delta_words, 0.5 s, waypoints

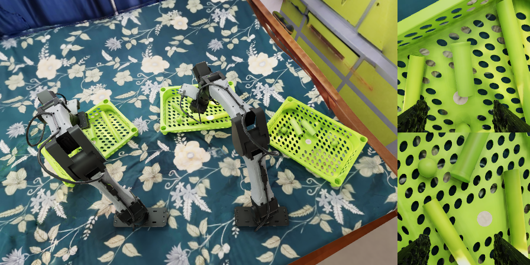R -33 860 604, -33 92 21, 32 -11 94, 53. L -514 855 504, -8 94 33, 96 -2 29, 57. Camera 966, -2 88 48, 100 2 0

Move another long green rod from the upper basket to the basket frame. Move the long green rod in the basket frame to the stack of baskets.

R left 58 down 36 away 29 tipnear 4 cw 24 tipleft 16 open 5 L right 3 down 35 away 9 tipnear 2 ccw 7 tipright 1 open 1
